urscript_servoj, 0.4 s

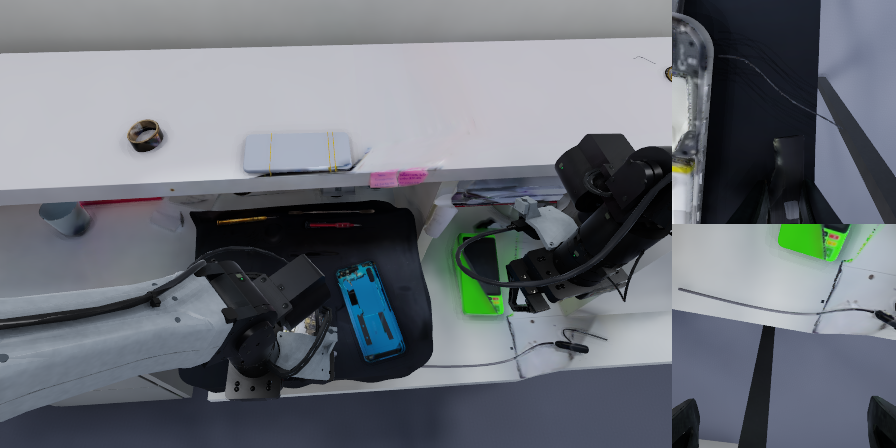R joints -1 84 58 -65 0 -13, 237 -315 102, -1 0 -100, 21 -98 0, 82. L joints -52 104 57 -44 0 40, 179 81 10, -1 1 -100, -100 3 1, 17. Camera 55 -1 570, 56 -6 -83, -6 -100 3
servoj([-0.0157, 1.4702, 1.0188, -1.1325, 0.0020, -0.2233]) # right
rq_move(43) # right
servoj([-0.9073, 1.8125, 0.9973, -0.7720, -0.0028, 0.6945]) # left
rq_move(211) # left

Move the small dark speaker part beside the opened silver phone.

rq_move(44) # right
servoj([-0.9087, 1.7727, 0.9972, -0.7743, -0.0035, 0.6951]) # left
rq_move(172) # left
